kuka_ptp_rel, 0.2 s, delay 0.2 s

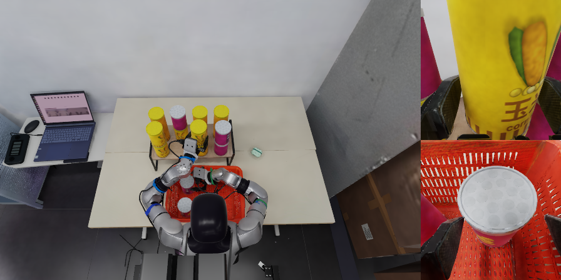R joints -62 -32 49 -8 43 45 31, 274 81 92, 5 81 -58, 100 -6 1, 76. L joints -68 45 -29 -18 -80 35 42, 406 38 301, 93 -36 0, -36 -93 -2, 67. Camera -129 11 1174, 50 -2 -86, -3 -100 1

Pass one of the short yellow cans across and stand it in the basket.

R: PTP_REL {A1 -0.93, A2 -6.49, A3 -3.69, A4 -2.90, A5 3.29, A6 1.64, A7 3.57}
R: GRIP(75.7)
L: PTP_REL {A1 4.87, A2 5.26, A3 4.35, A4 -6.36, A5 -3.97, A6 -0.25, A7 -1.46}
L: GRIP(53.7)
